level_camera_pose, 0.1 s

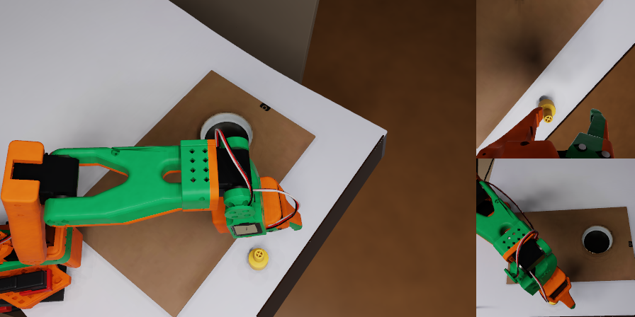R 28 486 156, 15 99 1, 99 -15 7, 46. Camera 545, 0 89 45, 100 0 0
R507621289515599501599485507046

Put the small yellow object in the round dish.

R506621287514599501599486505046
